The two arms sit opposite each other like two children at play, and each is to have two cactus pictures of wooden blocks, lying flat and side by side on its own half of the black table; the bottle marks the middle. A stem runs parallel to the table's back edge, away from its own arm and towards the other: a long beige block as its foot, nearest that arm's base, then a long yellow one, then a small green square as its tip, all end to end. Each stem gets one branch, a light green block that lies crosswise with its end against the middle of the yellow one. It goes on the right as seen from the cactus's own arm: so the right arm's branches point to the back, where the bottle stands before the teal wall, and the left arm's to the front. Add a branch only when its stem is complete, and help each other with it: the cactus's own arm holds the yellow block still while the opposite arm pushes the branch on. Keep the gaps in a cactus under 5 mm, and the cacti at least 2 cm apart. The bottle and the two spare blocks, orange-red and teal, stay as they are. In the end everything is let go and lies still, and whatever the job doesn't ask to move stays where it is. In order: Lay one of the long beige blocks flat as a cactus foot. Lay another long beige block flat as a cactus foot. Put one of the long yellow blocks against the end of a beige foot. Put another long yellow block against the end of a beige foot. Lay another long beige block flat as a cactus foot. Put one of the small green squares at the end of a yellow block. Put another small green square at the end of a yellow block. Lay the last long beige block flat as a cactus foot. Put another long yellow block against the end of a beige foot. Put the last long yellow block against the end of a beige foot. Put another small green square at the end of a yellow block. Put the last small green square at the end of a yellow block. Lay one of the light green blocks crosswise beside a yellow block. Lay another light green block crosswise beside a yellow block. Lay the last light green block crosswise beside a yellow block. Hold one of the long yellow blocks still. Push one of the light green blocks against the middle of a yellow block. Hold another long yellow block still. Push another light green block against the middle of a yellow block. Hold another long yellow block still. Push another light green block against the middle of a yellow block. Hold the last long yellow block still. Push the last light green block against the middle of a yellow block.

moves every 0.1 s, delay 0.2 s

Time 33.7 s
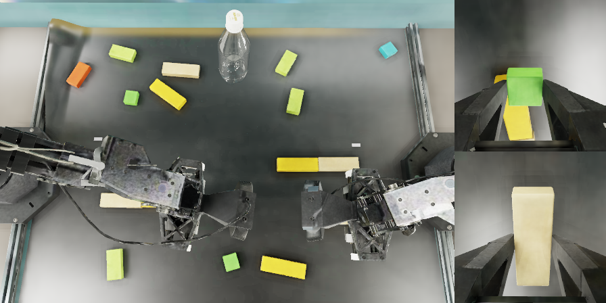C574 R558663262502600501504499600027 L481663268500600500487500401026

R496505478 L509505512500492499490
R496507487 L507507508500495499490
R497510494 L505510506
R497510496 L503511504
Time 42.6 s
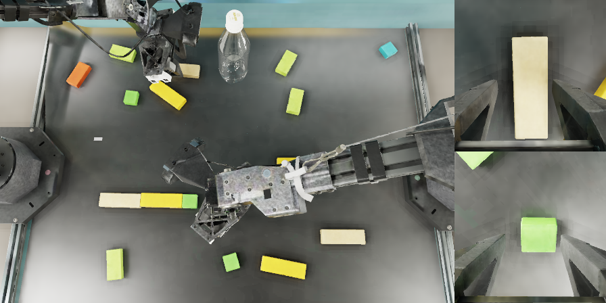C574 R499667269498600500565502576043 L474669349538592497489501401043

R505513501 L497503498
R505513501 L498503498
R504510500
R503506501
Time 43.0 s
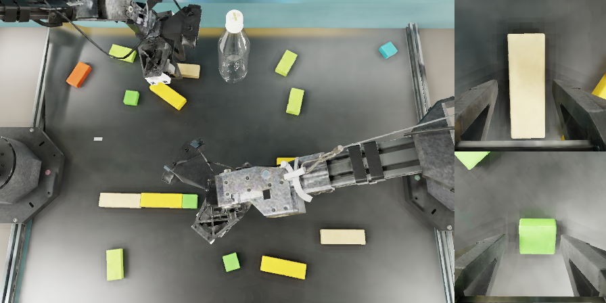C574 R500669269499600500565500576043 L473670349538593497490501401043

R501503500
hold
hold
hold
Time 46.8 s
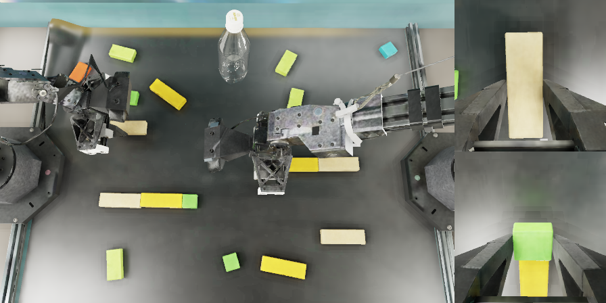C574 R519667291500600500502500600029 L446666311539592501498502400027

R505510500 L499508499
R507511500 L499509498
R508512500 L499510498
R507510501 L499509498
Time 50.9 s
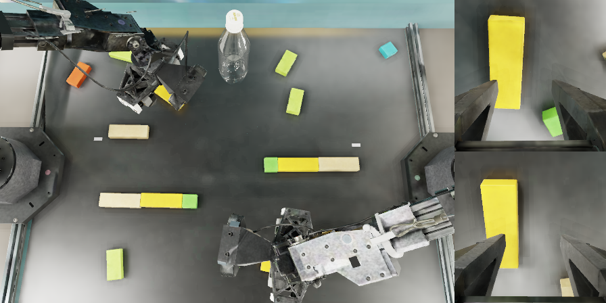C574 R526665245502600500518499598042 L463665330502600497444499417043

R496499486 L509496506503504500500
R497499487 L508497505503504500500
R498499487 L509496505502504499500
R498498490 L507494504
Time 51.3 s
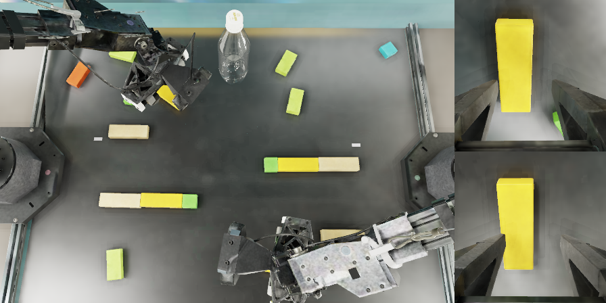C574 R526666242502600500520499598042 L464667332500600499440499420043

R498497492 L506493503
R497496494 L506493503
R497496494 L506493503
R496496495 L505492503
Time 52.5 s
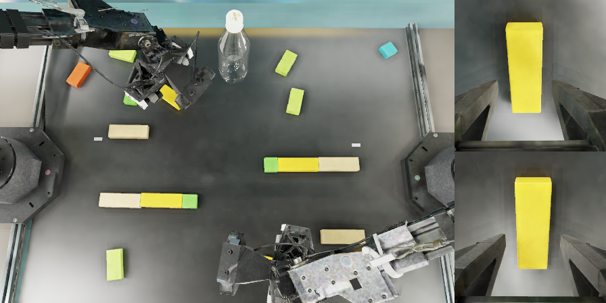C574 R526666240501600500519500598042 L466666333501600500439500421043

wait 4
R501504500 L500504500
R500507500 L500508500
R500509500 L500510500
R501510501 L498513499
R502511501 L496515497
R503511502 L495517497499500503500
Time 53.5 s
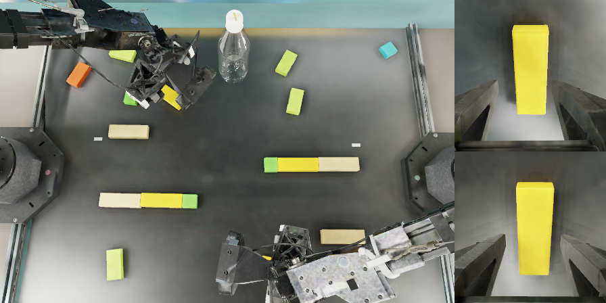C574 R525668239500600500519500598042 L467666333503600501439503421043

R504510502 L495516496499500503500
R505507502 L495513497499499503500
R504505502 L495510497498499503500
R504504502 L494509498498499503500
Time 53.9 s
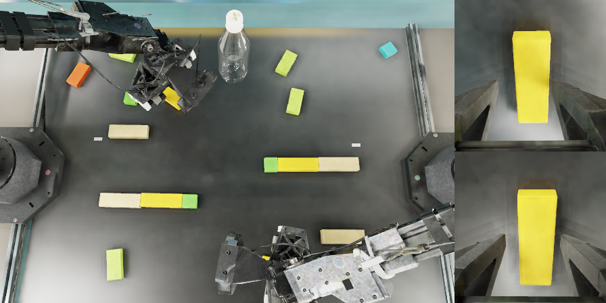C574 R524670239500600500519500598042 L467669333502600502438503422043

R504503502 L495507498
R504502502 L496507499
R504502502 L496507499
R503502502 L497505499
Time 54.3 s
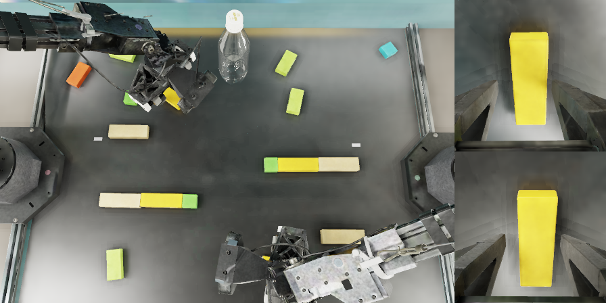C574 R525670239500600500519500598042 L467669333501600501438501421043

R502501501 L497503499
L498502500
L498502500
L498502500
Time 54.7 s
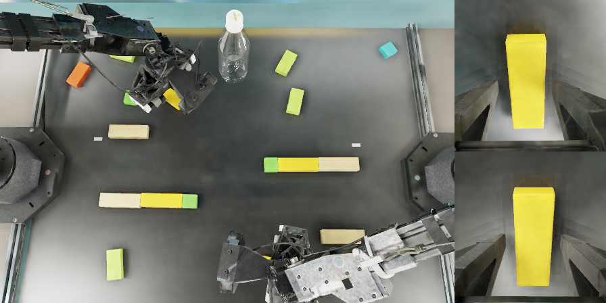C574 R526671240501600500519500598042 L466670332500600500438500421043

hold
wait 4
R499499500500500501492 L500499500500500499492
R499499500500501501492 L500499500501500499492
R500499500500501500484 L500499501501500500484
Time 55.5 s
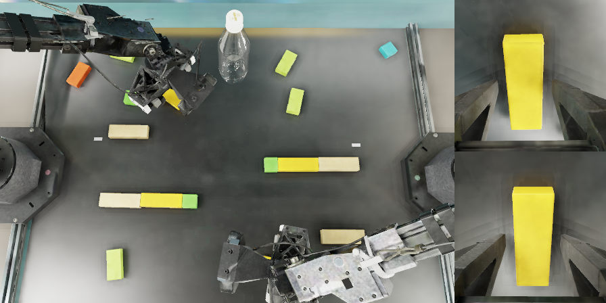C574 R526671240501600500519500598040 L466671332500600500438500421040

R500499500500500500484 L501498501501500500484
R500499499499500500484 L501498500500500499484
R500499499499500500484 L501499500500500499484
R500499500500500501492 L501498500500500499492
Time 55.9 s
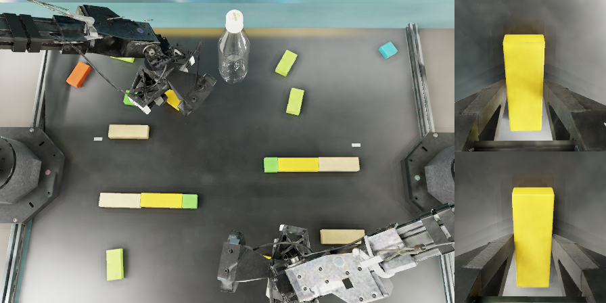C574 R526671240501600500520500598027 L466671332500600500439500421027

R500499500500500501492 L501499500500500500492
R499489500500500500492 L501489500500500500492
R500479500 L501479500
R500475503500498501490 L503474496501496499490
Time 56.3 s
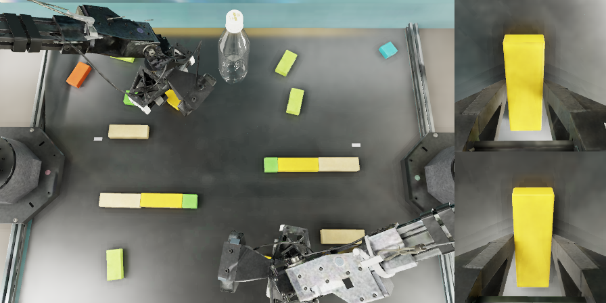C574 R526671240501600500520499598027 L465671332499600500439499421027

R498474504499497502490 L505474492501490499490
R501481511499496502490 L507480483501484499490
R504486517499495501490 L509486474500482499490
R506492523500495501490 L509492468500481499490
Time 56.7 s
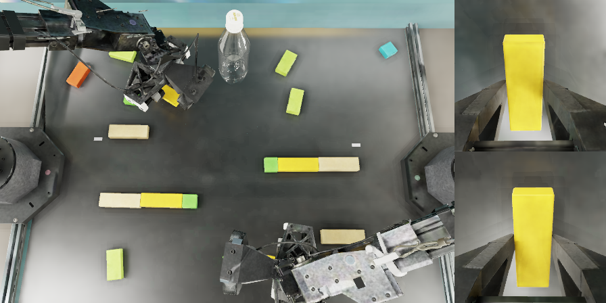C574 R527664241501600500515499599027 L465663330499600500450500413027

R507496524500496501490 L506496466500480500490
R507500524500495501490 L505501466500480500490
R507503524500495501490 L505504467500481500490
R504502516 L504504479500489500490
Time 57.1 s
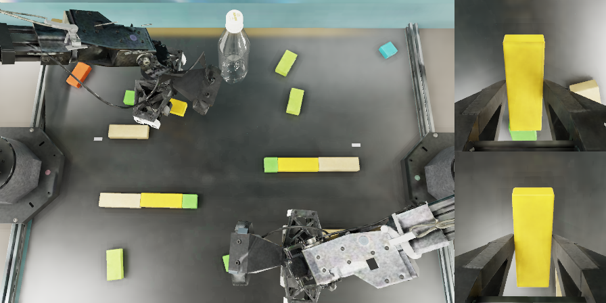C574 R531662248501600500507500600027 L468661319500600500476500403027

R503505513500498500490 L503507482500490500490
R503507513500497500490 L503510483500487500490
R502507511 L502511485500490500490
R500509508 L500513490500496501490
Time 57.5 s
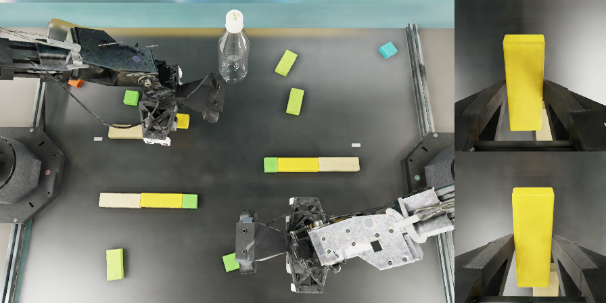C574 R533664252501600500502500600027 L469663313501600500494500400027

R500510504 L498516495
R501512503 L497517497
R501512504 L497515497
R501511504 L498511497
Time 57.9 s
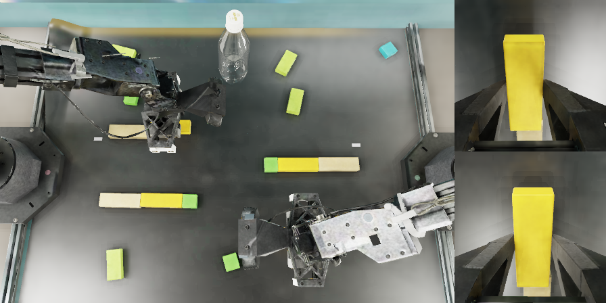C574 R533666253499600500502500600027 L470666311502600500498501400027

R504511503 L496510497
R505511503 L494510497
R506512503 L493511498
R506511503 L493510498
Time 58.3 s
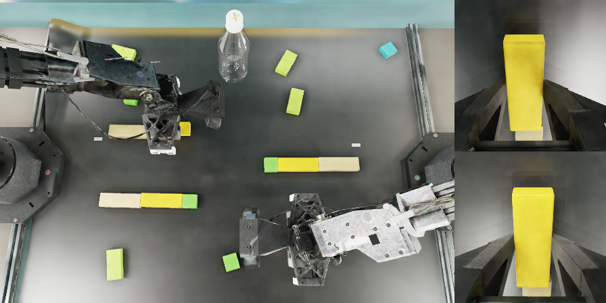C574 R534668253499600500502500600027 L469668311502600500498501400027

R504509502 L495508499
R503507502 L496506498
R502506502 L498505499
R502506501 L498505499
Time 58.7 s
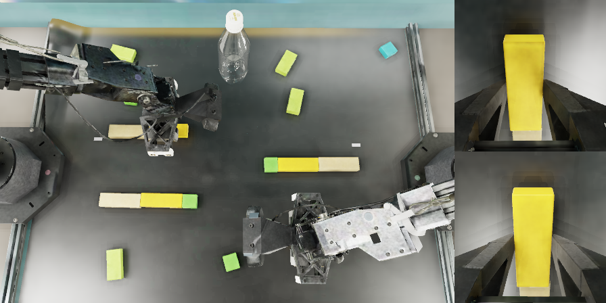C574 R534669254499600500502500600027 L468669310502600500498500400027

R501506501 L498505499
R502506501 L498505498
R501504501 L498504499
R500503501 L499502499
hold
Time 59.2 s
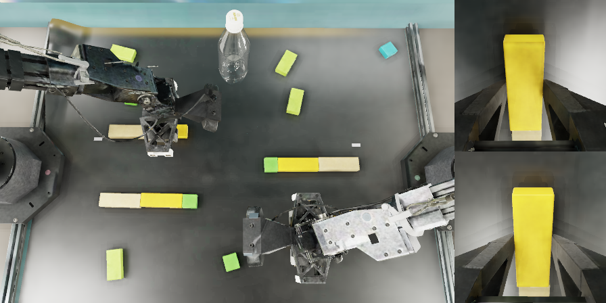C574 R535671254500600500502500600027 L467670310501600500498500400027

hold
hold
hold
hold
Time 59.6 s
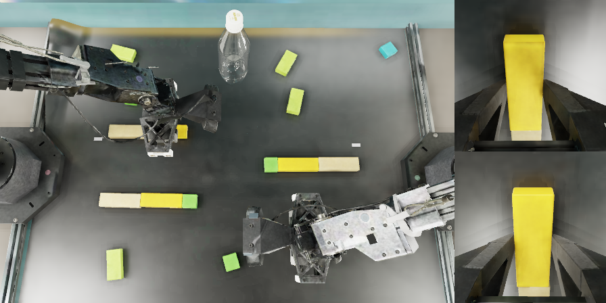C574 R535671254500600500502500600027 L467671310501600500498500400027

R500499500500500500517 L500500500500501500518
R500498500500500500517 L500499500500501500518
R500490500500500500512 L500490500500501500513
R499482500 L500482500
R488475496499497501500 L496477506
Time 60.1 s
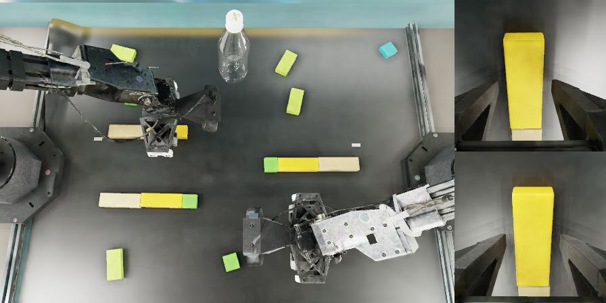C574 R535671254501600501502499600043 L467671310500600500498500400043

R475470491499494503500 L493474513501503497500
R464475487499492503500 L486479521501503497500
R459483486499491502500 L479486526501502498500
R458490486500491501500 L476491527500501499500
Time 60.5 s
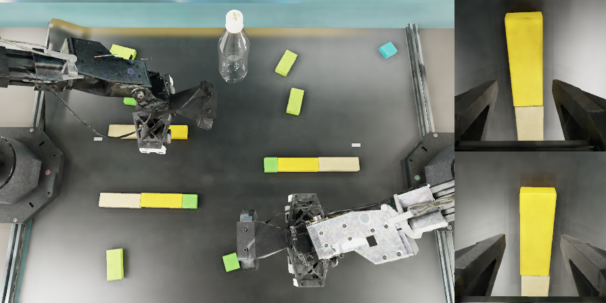C574 R530664252501600500497500600043 L463664312500600500493500400043

R469493489500494501500 L482493520
R468496489500494501500 L483496519500501499500
R465497488499493501500 L482499520500502499500
R464497487499492502500 L481500521501502499500
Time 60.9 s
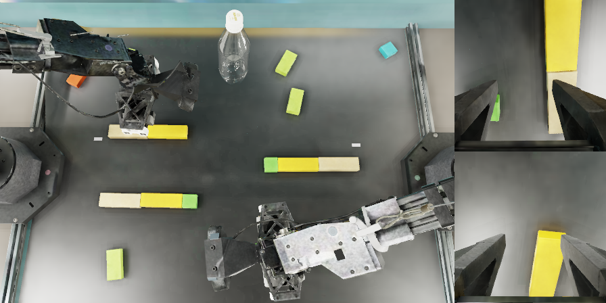C574 R519663248502600501489500599043 L456663320499600500490500400043

R469497489500494502500 L483500519
R479495493500496502500 L489499513
R482495494499496502500 L492499511500500498500
R483496495499496501500 L493501510500501498500
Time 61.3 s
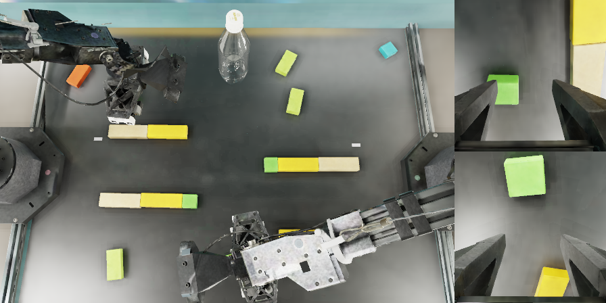C574 R509664245502600501482500598043 L450663325499600500488500401043

R483496494500496501500 L492501511
R485496495500496502500 L493501509501500499500
R487495496499497502500 L495501508
R487495496499497502500 L495501506
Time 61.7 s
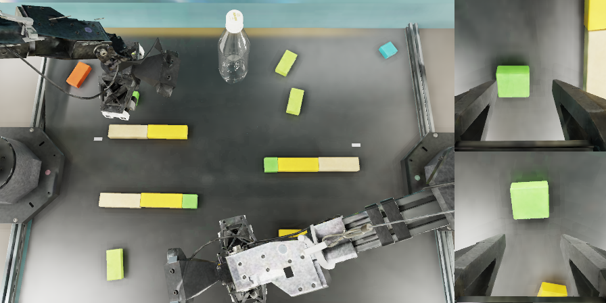C574 R505665243502600501478500598043 L448665328500600500486500401043

R487494496499497502500 L494501507500500499500
R488494495499497502500 L495501508
R490494496499497502500 L496501506
R492493498 L497500504
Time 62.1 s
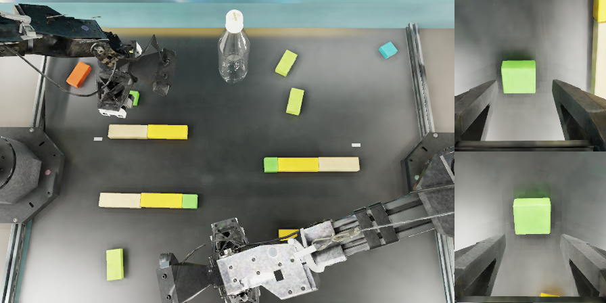C574 R502666242502600501475500597043 L446665330500600500485500401043

R494492498 L499500502
R496492498 L499500502
R496492498 L499500502
R496492499 L499500502
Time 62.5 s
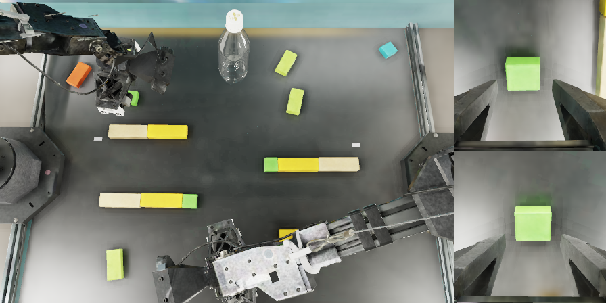C574 R501666242502600501474500597043 L446665330500600500485500401043

R496492498
R497494499
R499495499
R499496500
R499497500
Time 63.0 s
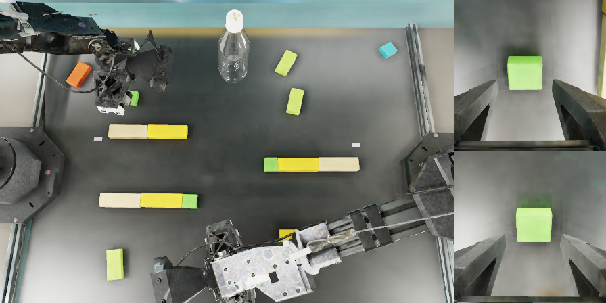C574 R500665242501600500474500596043 L445665331500600500486500401043

R499497500
R499497500
R499497500
R499497500
R500497500
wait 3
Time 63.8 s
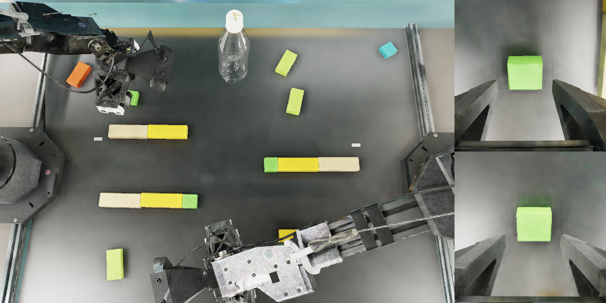C574 R500664241500600500473500596043 L445666331500600500486500401043

hold
R500506500 L500504500
R499510500 L500507500500501500500
R500512501 L500509500
R502516501 L499511499
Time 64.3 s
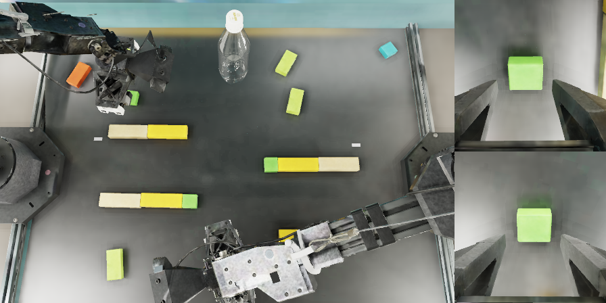C574 R499664241499600499473500596043 L446666331501600501486501401043

R504519502 L499511498
R505520502502500497500 L499510499
R505523503502500496500 L499511499
R506522502502500496500 L499509498
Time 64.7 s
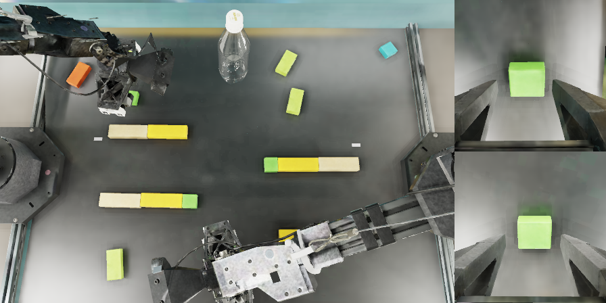C574 R498665241497600499473500596043 L446668331502600501485501401043

R506519502501500496500 L499507498
R506515502501500497500 L499504499
R506515502502500497500 L499504498
R506514502502500497500 L499504499
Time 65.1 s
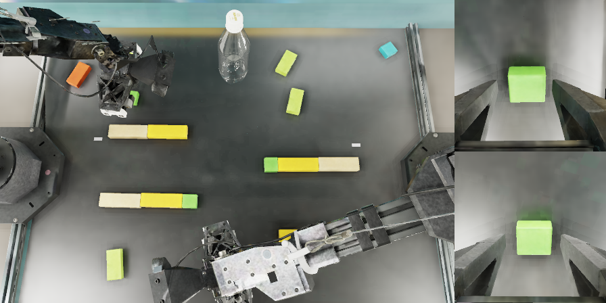C574 R498667241497600499473500596043 L446669331502600501485501401043

R505513502501500497500 L499504498
R505511502501501497500 L499503498
R503507501
R502504500
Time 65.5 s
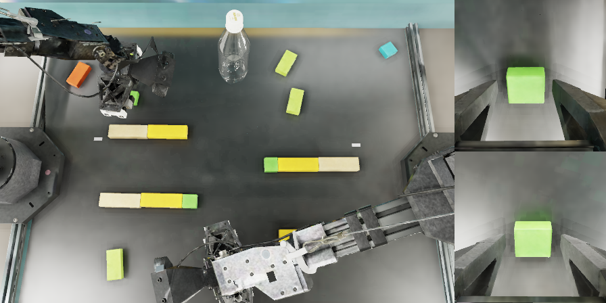C574 R499670242499600500473500596043 L445670331501600501485501401043

R501502500
hold
hold
hold
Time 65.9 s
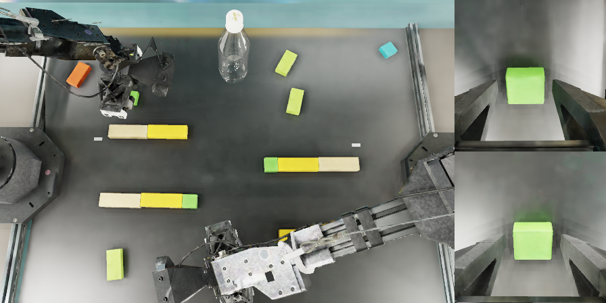C574 R500671242500600500474500597043 L445670331501600500485501401043

hold
R500500500500500500492 L500500500500500500492
R499499500500500500492 L500500500500500500492
R500500500500500500484 L500500500500500500484
R499499500500500501484 L500500500500500500484
R499499500500500501484 L500500500500500500484
R499499499500500501484 L499500500500500500484
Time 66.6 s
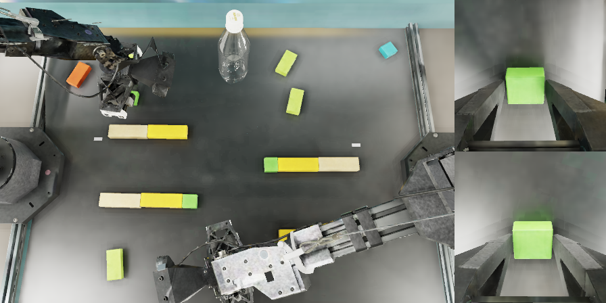C574 R500671242501600501474500597029 L445670331501600500485501401029

R499499499500500500492 L500500500500500500492
R500499500500499500492 L500500500500500500492
R500487500500499500492 L500490500500500500492
R500474500 L500480500
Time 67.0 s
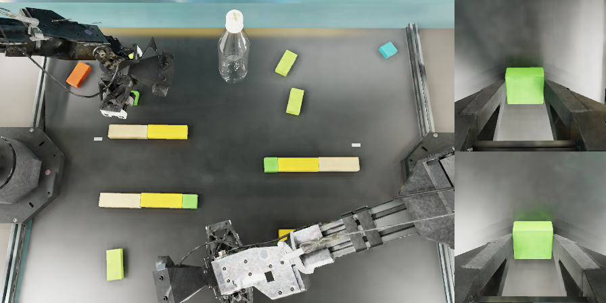C574 R500671242500600501474499597029 L445670331501600500485501401028

R503470502499502501490 L509474496
R504468504499504503490 L522473494502498498490
R509475507499506503490 L533479488502497498490
R515484511499507501490 L539484483
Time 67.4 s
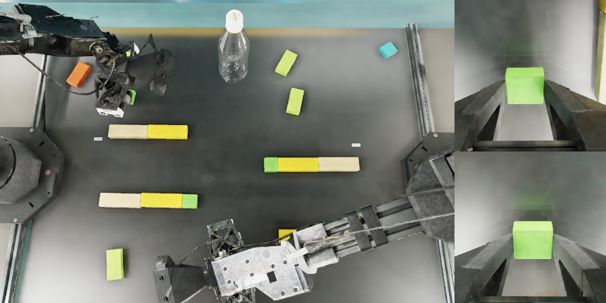C574 R502665243501600501477499597029 L447664328499600499488499401028

R516488513499507501490 L540489483501499498490
R516490513499507501490 L540493482500498499490
R517492513500507501490 L541495482
R517493512500507501490 L539496482501498499490
